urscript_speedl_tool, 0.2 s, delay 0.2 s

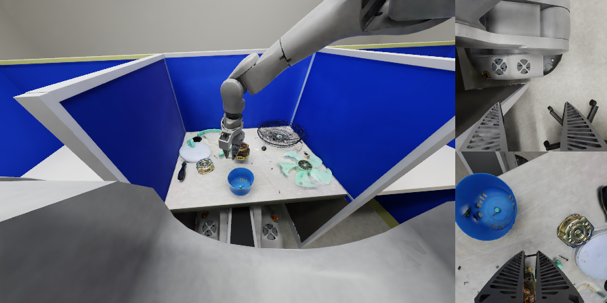R 0 450 472, -5 99 14, -93 -10 36, 23. L -246 634 77, 1 99 16, -6 16 -99, 119. Base. Head 4 42. Camera 556, -2 66 75, 100 3 0

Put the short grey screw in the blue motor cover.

speedl(in_tool([0.141, -0.124, -0.034, 0.17, 0.17, -0.12]), a=5) # right
rq_move(214) # right
speedl(in_tool([0.000, 0.000, 0.000, 0.00, 0.00, 0.00]), a=5) # left
rq_move(3) # left
set_base([0.000, 0.000, 0.00])
set_head([0.00, 0.00])
